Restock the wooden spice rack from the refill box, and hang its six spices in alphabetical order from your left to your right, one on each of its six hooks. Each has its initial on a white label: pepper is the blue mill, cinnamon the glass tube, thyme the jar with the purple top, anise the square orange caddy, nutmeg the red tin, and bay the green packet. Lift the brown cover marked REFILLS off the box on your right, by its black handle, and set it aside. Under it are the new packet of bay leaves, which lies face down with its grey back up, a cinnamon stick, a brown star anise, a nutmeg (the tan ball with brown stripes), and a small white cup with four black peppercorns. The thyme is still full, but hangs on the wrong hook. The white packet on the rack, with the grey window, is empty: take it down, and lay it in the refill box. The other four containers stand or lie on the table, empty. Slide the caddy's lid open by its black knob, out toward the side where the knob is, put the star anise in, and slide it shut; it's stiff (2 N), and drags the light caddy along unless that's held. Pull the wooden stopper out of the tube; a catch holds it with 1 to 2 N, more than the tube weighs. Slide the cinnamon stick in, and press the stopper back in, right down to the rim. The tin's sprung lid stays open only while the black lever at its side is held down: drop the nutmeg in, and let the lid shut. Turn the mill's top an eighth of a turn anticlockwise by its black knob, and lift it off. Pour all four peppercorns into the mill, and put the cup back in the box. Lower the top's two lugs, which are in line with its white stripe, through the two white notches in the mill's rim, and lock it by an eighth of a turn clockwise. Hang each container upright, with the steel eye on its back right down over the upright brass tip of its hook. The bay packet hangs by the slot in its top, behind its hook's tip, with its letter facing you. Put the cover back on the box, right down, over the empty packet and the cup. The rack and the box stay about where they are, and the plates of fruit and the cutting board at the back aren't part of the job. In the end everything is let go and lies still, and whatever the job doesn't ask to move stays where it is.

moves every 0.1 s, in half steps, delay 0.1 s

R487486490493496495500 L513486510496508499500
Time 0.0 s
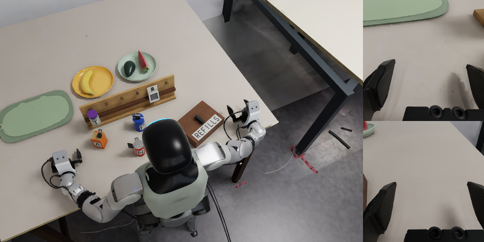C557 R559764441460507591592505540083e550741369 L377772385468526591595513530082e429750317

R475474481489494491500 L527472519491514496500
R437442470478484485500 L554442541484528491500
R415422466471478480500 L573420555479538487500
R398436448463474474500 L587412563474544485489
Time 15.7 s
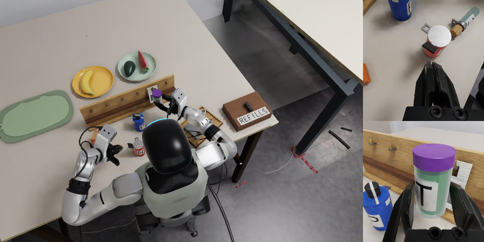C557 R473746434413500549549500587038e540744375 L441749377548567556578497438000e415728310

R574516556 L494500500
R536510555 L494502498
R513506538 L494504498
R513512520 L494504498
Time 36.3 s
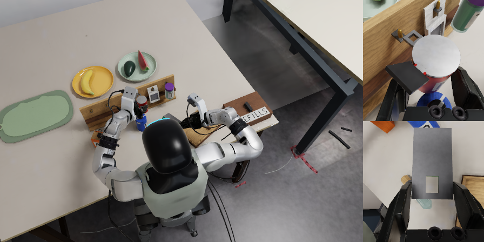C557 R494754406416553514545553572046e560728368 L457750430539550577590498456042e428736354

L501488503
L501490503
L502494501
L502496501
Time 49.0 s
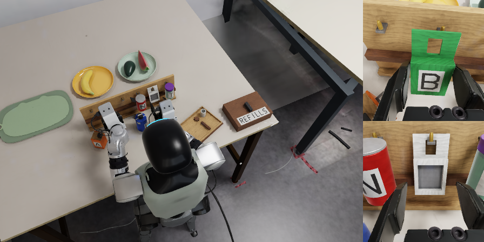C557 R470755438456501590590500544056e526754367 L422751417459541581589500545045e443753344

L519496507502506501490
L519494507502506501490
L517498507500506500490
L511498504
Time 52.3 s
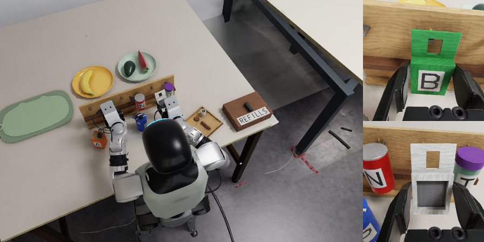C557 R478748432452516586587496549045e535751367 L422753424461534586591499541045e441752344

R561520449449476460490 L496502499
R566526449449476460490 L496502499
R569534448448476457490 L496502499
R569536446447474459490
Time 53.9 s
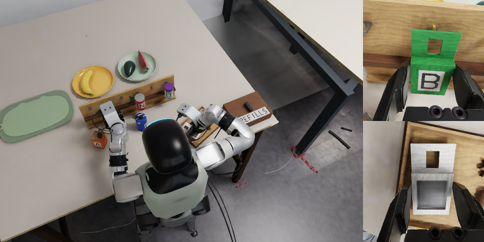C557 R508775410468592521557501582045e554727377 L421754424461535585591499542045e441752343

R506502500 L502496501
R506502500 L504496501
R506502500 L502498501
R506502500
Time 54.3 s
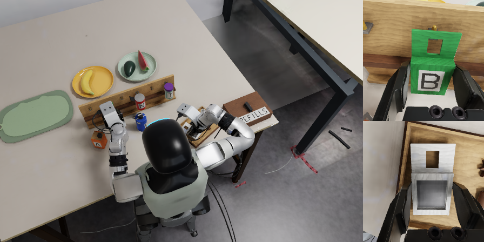C557 R508775410468592521557501582045e554727377 L421754424461535585591500542045e441752343

R506502500
R504502500
R504502500
R505500498
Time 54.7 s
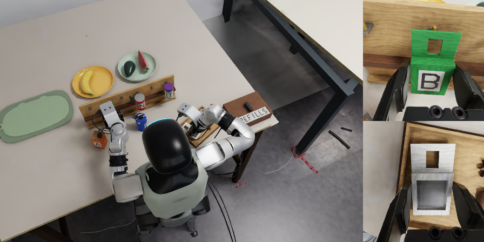C557 R508775410468592521558502581045e554727377 L421754424461535585591500542045e441752343

R503500497
hold
hold
hold
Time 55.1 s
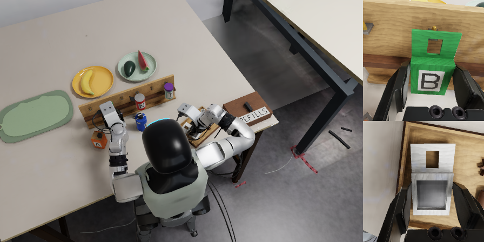C557 R509775410468592521558502581045e554727377 L421754424461535585591500542045e441752343

hold
L504498491493502497490
L506498481483504493490
L505488478480504492490
L505478483484504491490
L501482496490502494490
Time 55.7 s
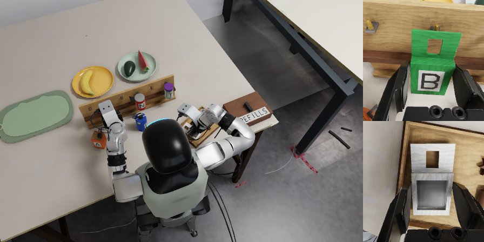C557 R509775410468592520558502581045e554727377 L421752421463542583591501541045e440751345

L499492508493502495490
L498498510
L502506505
L502504501
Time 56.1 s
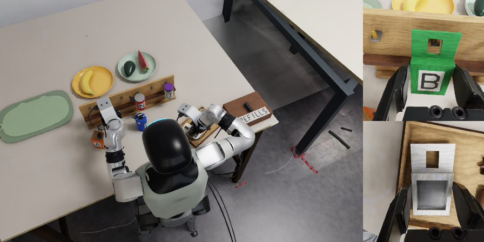C557 R509775410468593520558502581045e554727377 L421749421464545581591500541045e440749348

hold
L504502501
hold
hold
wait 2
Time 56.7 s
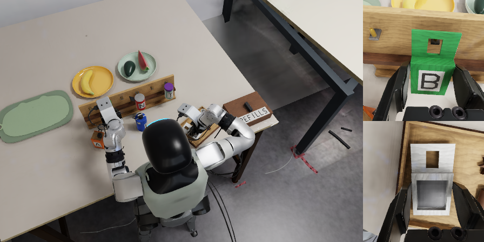C557 R509775410468593520558502581045e554727377 L421750421464546581591500540045e440749348

hold
L499500508
L496500516
L495500513
L498500506
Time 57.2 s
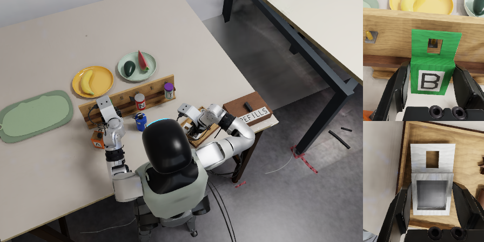C557 R509775410468593520558502581045e554727377 L421750423465547581592499540045e440749349

hold
hold
hold
hold
hold
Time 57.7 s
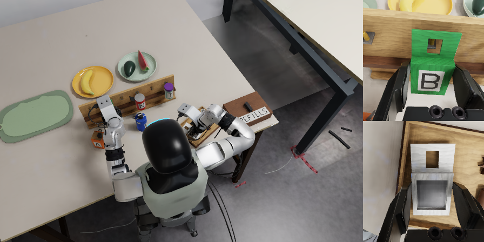C557 R509775410468593520558502581045e554727377 L421750423466547581592499540045e440749350

hold
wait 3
L498498499
L496498499
hold
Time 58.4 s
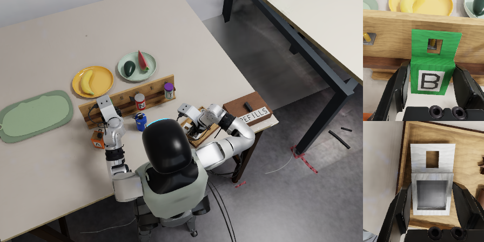C557 R509775410468593520558502581045e554727377 L421750423465546581592500540045e440748349

hold
L499500504
L496502505
L496502505
L497504503
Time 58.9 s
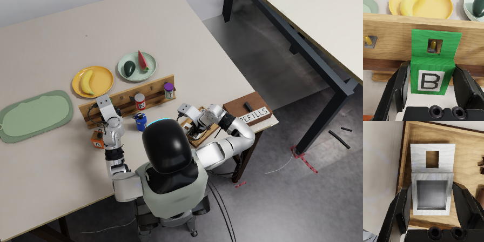C557 R509775410468593520558502581045e554727377 L420750424465546582592499540046e439748350

hold
hold
hold
hold
L499504504
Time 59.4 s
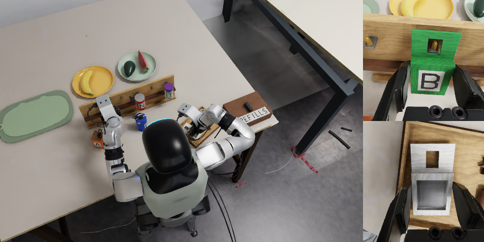C557 R509775410468593520558502581045e554727377 L420750424465546581592499540046e439748350

L499504508504500501490
L498508510509500506490
L497512507514500508490
L496518505512500507490
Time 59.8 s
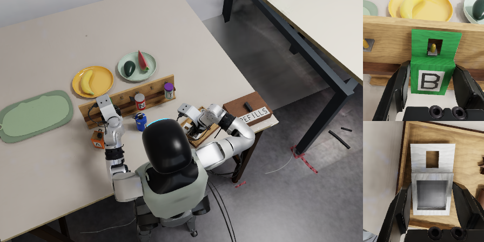C557 R509775410468593520558502581045e554727377 L420751425464543583592500540046e439748349

L497518503511500504490
L497510501507500503490
L498506499
hold
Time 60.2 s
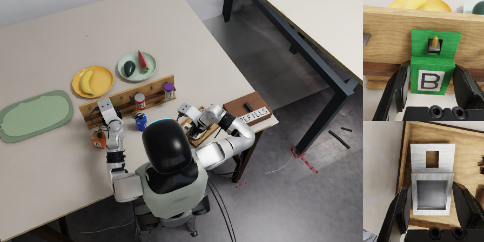C557 R509775410468593520558502581045e554727377 L420753426463537585592500540046e439750346

L499506497
L499506497
L498506495
L499504497
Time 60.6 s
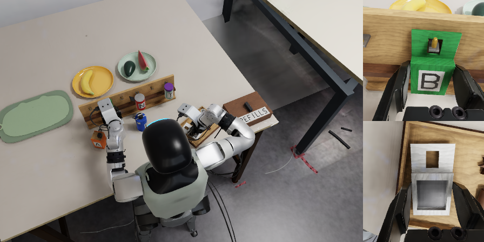C557 R509775410468593520558502581045e554727377 L420753426463536586592500540046e439750346

hold
hold
hold
R500500500500500500514 L500498500500500500514
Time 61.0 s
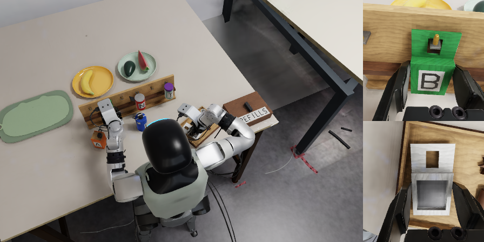C557 R509775410468593520558502581045e554727377 L420754426463537585592500540045e439751345

R500500500500500500510 L500500500500500500512
R500500500500500500507 L500498500500500500510
hold
hold
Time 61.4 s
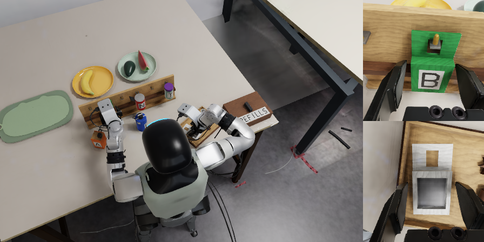C557 R509775410468593520558502581054e554727377 L420754426463537585592500540056e439751345

hold
R500480500 L508492480
R500460500 L518484460
R480446503505494509500 L524478447
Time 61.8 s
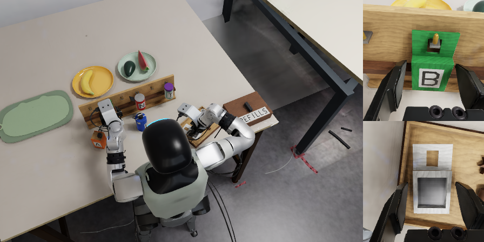C557 R509775410468593520558502581054e554727377 L420753425463537585592500540056e439751345

R460446503508490518500e504466510 L527478448
R427466509513484531505e500486504 L520486467
R399486511516478545505 L512498486
R382502515520474551506 L504506495
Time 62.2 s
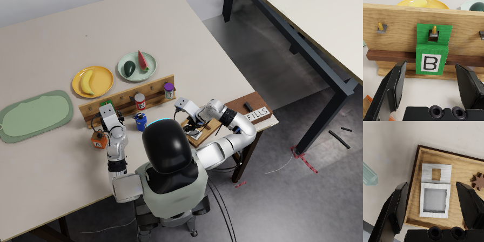C557 R501766411455587523552504585057e554724379 L423748417462535586592501540056e441753341

R386500521525474551500 L503508497
R385498523527474550500 L505508498
R389500524527476550500 L503508499
R392502521526476547500 L503506499
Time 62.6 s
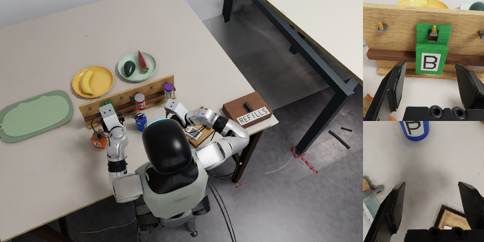C557 R479766413427564523536508593061e549733379 L423749416462536585592501540056e441754341

R397502519525476545500 L503504499
R423500514521480534500 L503504499
R448502511514486523500 L502502501
R474500505509492510500
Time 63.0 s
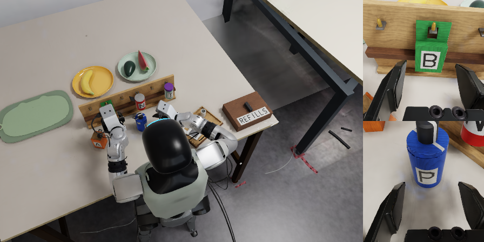C557 R463766416411541519523504597061e540741379 L424749416463536585592500540056e441754341

R487498501505496504500
R494496498
R494496498
R494496498
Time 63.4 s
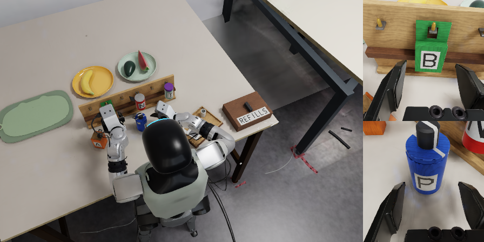C557 R461767417409538519521502598061e538742380 L424749416463536585592500540056e441754341

R494496498
R494498498
R496498499
hold
hold
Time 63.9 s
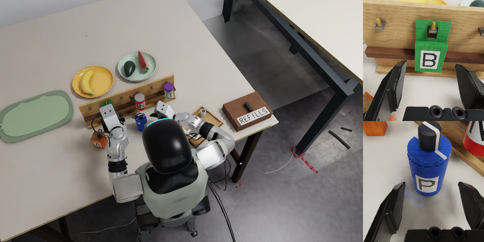C557 R461766417409537518520502598061e537742380 L424749416463537585592500540056e441754340

hold
R478508502 L504500500498508499500
R455516504 L508500497497516501500
R452522507 L517500494495536502500
R464524509 L525496493494550504500
R482518508 L532500489490560503500
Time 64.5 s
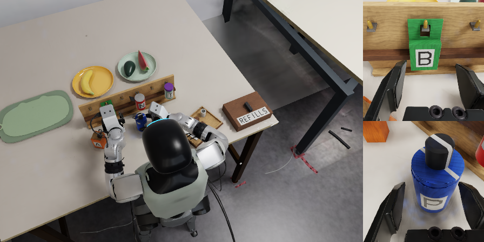C557 R454767416408536517519502598061e532743381 L425749416471538588595502531056e438753339

R494510504 L537500489488564502500
R501504503501502498460 L538500487491566501500
R500500500500500500460 L539500490491566501500
R498500499500500500460 L536498491491564501500
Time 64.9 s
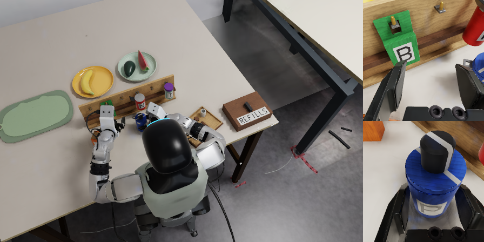C557 R452770417409537518520502598048e529744382 L432750414509545589599506487056e425745334

R498500499500500500460 L534496490491564501500
R500500500500500500460 L530496489490562503495
L526498489491562505495
R500494489 L522498489491562505492
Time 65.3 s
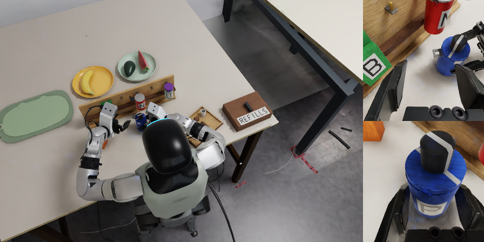C557 R452770417409537518520502598048e530744381 L440750412544550575585503447054e418737335

R504486480 L520500489491562505495
R507486462 L519500486491562505493
R509488452 L517500485491560505495
R504496463 L518500488491558505494
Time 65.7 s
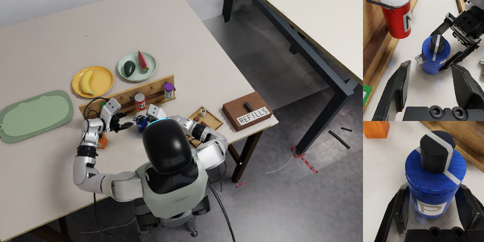C557 R453769413410539518520502598048e532744380 L446750409569554548557501418045e417730342

R500502478 L515500489491554505500
R499502493 L506498491494538504500
R500500496 L498498495497524503500
L494494500500510500500
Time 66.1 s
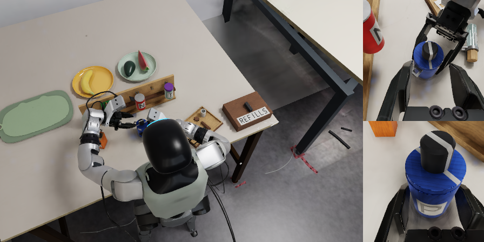C557 R454769410409538518520502598048e534745378 L450751407578559522528498404041e420727351

L495490502
L492488503
L493486506
L493486506
